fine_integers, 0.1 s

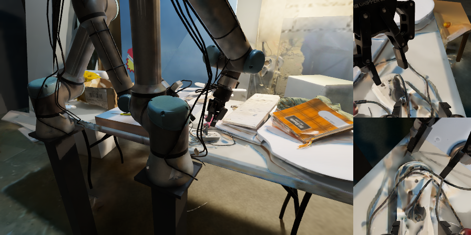R 343 -318 83, -21 25 -95, 75 66 1, 47. L 295 -239 93, 1 -76 -66, -100 -1 0, 47. Camera -420 -549 437, 81 43 -39, 47 -88 0
34316,-31813,8284,-11601,-25878,-2001,4722,29499,-23921,9259,17247,-17037,7844,4685

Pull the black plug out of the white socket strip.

33833,-31297,6275,-11622,-25861,-2007,4659,29540,-24498,8551,17249,-17036,7843,747
